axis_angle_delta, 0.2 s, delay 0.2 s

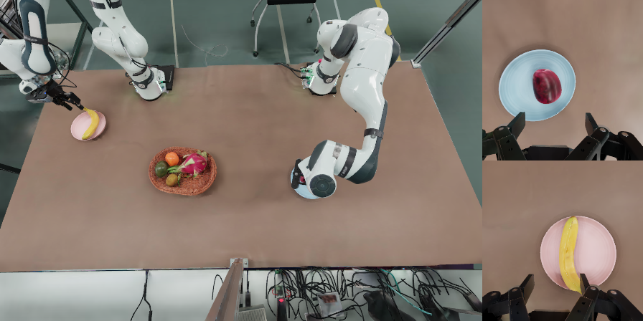R 213 -840 156, 14 14 -98, -9 -98 -15, 68. L 606 365 159, -35 29 -89, -90 16 41, 85. Camera 864 45 1050, -35 -2 -94, 2 100 -3

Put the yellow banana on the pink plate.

right position: -0.4 -0.3 0.4; rotation: 0.06 0.85 -0.52 1.5; gripper: 6.9
left position: 0.0 0.0 0.0
